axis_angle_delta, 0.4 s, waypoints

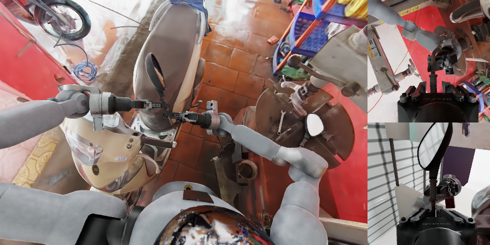R 347 128 371, -20 80 56, 17 59 -79, 9. L 376 132 379, 20 -94 -26, 37 32 -87, 34. Camera 95 34 962, 36 4 -93, 12 -99 0

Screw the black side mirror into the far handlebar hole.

right position: 0.0 0.0 0.0; rotation: -0.02 0.19 0.98 0.1; gripper: 0.0
left position: 0.1 -0.8 -0.1; rotation: -0.28 -0.43 -0.86 0.2; gripper: 2.9
